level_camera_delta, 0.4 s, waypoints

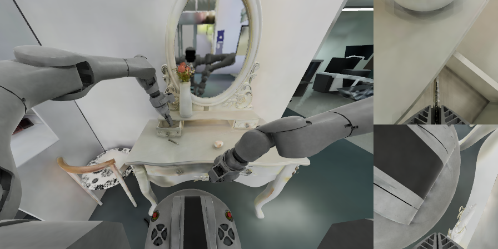R 118 519 299, -25 95 20, -51 -31 81, 0. L -113 409 632, 24 95 21, 64 1 -77, 6. Base. Camera 478, 0 55 84, 100 1 0

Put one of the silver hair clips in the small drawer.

R500500500501500500500 L504510504500482500494 B500500500
